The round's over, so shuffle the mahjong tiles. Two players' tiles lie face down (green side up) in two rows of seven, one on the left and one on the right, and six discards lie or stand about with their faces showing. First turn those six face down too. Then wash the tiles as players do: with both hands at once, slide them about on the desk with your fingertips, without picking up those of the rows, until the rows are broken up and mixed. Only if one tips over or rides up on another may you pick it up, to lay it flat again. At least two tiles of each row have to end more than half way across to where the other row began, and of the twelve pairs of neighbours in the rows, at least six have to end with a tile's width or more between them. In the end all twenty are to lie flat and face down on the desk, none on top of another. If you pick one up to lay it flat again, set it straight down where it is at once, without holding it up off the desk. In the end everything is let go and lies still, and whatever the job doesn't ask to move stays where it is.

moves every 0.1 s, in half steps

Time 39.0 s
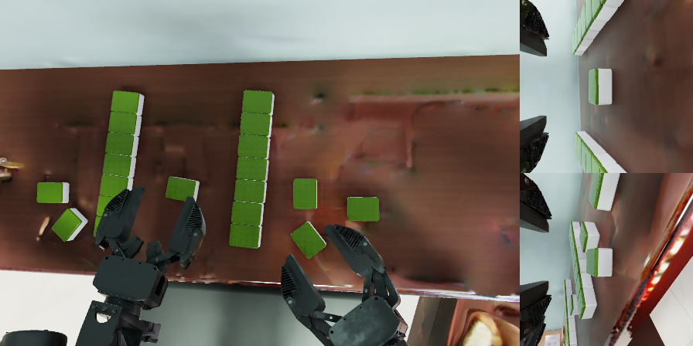C579 R488657235444545569421495439057e571566160 L440655254517544588401505516069e354592194

R482476497453534559500 L502484504484462427500
R494498494447542565500 L498508492481456417500
R498500496447542565500 L499510490481456415500
R492494498450542567500 L498506494483454417500
R494494500449542565500 L498508492481454417500
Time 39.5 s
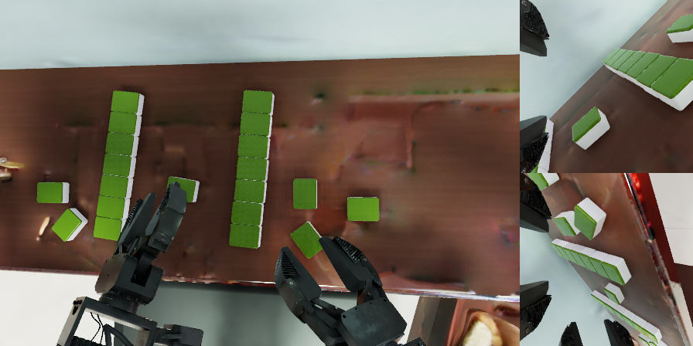C579 R488656234444546569431428491057e571565157 L439654255517544588434571477069e360598180

R492494500449542565500 L500506494481456417500
R494494500449542565500 L500504494481456417500
R496492502449542565500 L500504494481454415500
R496492504449542565500 L496502494481452413500
R496494504449540565500 L494502496481452411500
